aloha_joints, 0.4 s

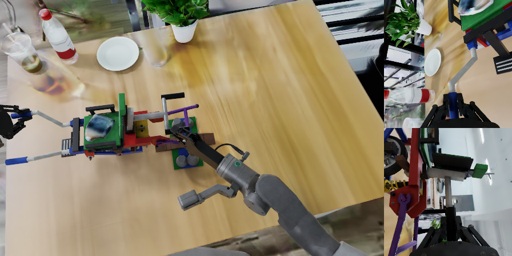R joints 16 27 -52 -96 -61 -9 -6, 425 96 207, 53 85 0, 0 0 100, 14. L joints -77 88 112 -67 -26 -52 -22, 446 490 188, 67 -57 -48, -67 -20 -71, 13. Camera 123 25 878, 43 4 -90, 10 -100 0
[-1.346, 1.531, 1.954, -1.163, -0.457, -0.906, -0.375, 0.19, 0.282, 0.474, -0.906, -1.678, -1.072, -0.151, -0.105, 0.19]

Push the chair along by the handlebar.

[-1.332, 1.510, 1.967, -1.063, -0.502, -0.980, -0.407, 0.00, 0.285, 0.420, -0.933, -1.669, -1.098, -0.118, -0.084, 0.00]
